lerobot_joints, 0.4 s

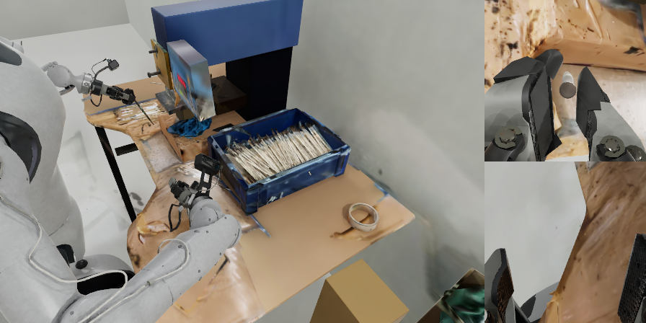R joints -54 -37 39 -92 11 -43 45, 345 -78 124, -4 97 -25, 73 -14 -67, 63. L joints 121 -72 -135 -121 19 -20 -49, 324 431 161, 86 -23 -46, -1 -90 44, 7. Camera 212 -709 751, 35 67 -66, 88 -47 0
{"right_j1.pos": -54.1, "right_j2.pos": -36.6, "right_j3.pos": 38.7, "right_j4.pos": -92.4, "right_j5.pos": 11.2, "right_j6.pos": -43.2, "right_j7.pos": 45.3, "right_grip.pos": 52, "left_j1.pos": 121.2, "left_j2.pos": -72.3, "left_j3.pos": -134.7, "left_j4.pos": -120.8, "left_j5.pos": 19.2, "left_j6.pos": -19.7, "left_j7.pos": -48.8, "left_grip.pos": 6}

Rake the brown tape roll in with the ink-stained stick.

{"right_j1.pos": -54.1, "right_j2.pos": -37.2, "right_j3.pos": 37.9, "right_j4.pos": -90.5, "right_j5.pos": 16.3, "right_j6.pos": -43.1, "right_j7.pos": 46.8, "right_grip.pos": 53, "left_j1.pos": 119.8, "left_j2.pos": -71.6, "left_j3.pos": -135.6, "left_j4.pos": -119.6, "left_j5.pos": 21.7, "left_j6.pos": -18.2, "left_j7.pos": -47.8, "left_grip.pos": 0}
